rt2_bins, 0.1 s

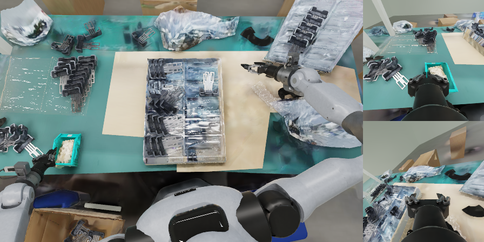R 587 -461 140, 73 34 -60, 9 -91 -41, 89. L 462 506 63, 69 -21 -70, -30 -95 0, 3. Camera 107 11 1148, 28 -8 -96, -28 -96 0

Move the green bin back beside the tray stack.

0 128 128 128 128 128 128 1 127 111 128 129 128 123 255
